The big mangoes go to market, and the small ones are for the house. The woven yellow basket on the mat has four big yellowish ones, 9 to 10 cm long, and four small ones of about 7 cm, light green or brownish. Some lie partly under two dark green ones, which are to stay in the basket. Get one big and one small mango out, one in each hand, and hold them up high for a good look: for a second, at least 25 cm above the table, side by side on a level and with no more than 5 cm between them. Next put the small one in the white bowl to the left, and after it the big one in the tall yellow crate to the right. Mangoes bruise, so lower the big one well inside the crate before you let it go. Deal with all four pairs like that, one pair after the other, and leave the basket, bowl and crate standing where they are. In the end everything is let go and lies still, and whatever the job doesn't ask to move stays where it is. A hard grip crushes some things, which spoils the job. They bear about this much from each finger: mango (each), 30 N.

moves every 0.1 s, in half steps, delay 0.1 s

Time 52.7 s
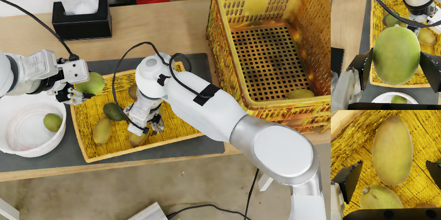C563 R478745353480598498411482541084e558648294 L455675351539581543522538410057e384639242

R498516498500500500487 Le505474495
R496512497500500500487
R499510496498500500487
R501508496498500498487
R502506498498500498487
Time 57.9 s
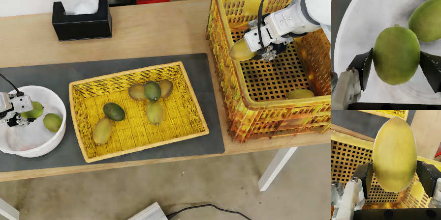C563 R553671378472590534460457581055e606628271 L395739365520586546531539413057e381655242

R586516523493508495500 L497536506e505528507
R586530521491508495500e485494510 L501532504
R578550518491508495500e487500510 L500520502500500502515
R577562516491508495500 L498512498500500502515
R552584507488506496500 L498506498500500502512
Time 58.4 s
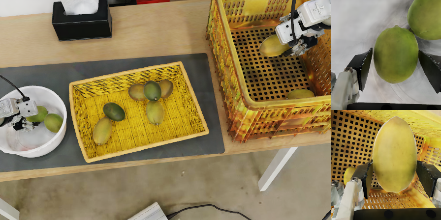C563 R573676383477593530464463586055e604628273 L395746366519586547531540414063e382660244

R536604501486506496500 L499506496
R517626492486504496500 L495486493
R506642487486502496500 L493466489
R496652481484500496500e500540514 L494420485500502500500
R493652479484502496500e492540517 L497390479500506500500
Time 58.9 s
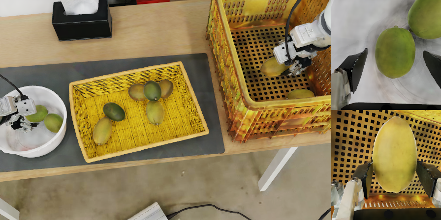C563 R578704384480595522467472590055e603637277 L394741365519587546531539413071e381658243

R495648479485502494500 L526384489502508502500
R493646479484500496500 L553398495502508502500
R494622481488502496500 L602436507502514502500e509492511
R500598484490502497500 L626464521502514502500e520504531
R500566488492500499500 L652494522500516500506
